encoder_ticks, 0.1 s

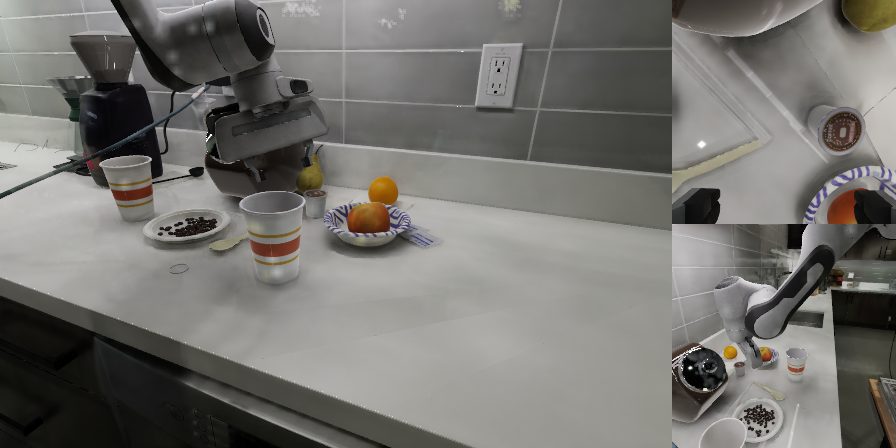R joints 2 29 3 -109 -25 132 19, 619 17 111, -2 -29 -96, 74 -64 18, 77. Camera 52 -349 296, 83 38 -41, 42 -91 0
2071,2373,2084,810,1769,3551,2268,77

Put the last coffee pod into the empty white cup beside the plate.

1983,2438,2138,892,1890,3561,2156,78
